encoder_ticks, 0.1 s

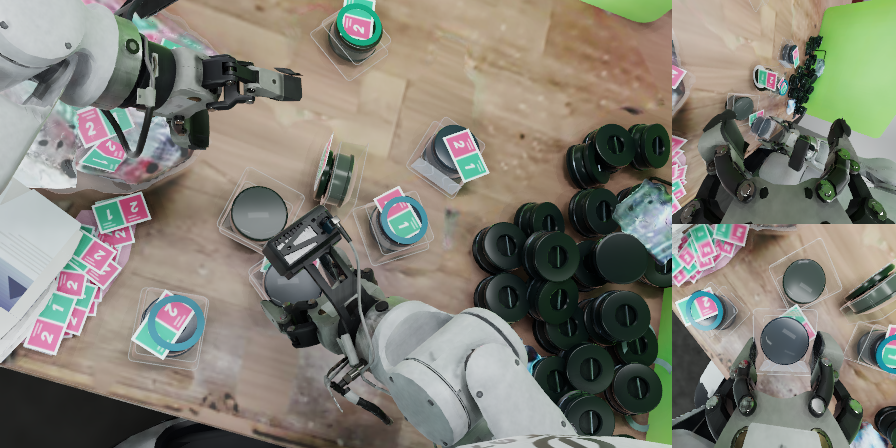R joints -101 -85 58 -110 -96 -3 56, 299 6 61, 48 37 -80, 58 -82 -3, 75. L joints 47 -60 -47 -73 -15 5 -65, 449 66 183, 3 -84 -54, -4 -55 84, 110. Camera 148 201 861, 25 -28 -92, -8 -96 27
903,1078,2711,792,960,2016,2688,75,2578,1371,1516,1223,1881,2101,1306,110

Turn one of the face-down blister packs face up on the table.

865,1109,2746,732,1022,1992,2610,35,2575,1368,1485,1263,1805,2132,1250,110
